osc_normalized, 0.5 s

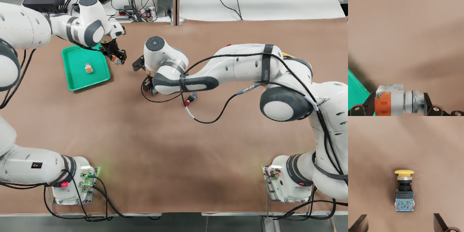R 440 132 93, 8 11 -99, 75 -66 -2, 84. L 584 346 116, 0 0 -100, -30 -95 0, 61. Camera -50 21 934, 34 1 -94, 0 -100 -1

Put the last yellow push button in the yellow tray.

[0.000, 0.000, 0.003, 0.000, 0.000, 0.000, -1.00, 0.000, 0.003, -0.002, 0.000, 0.000, 0.000, 0.53]
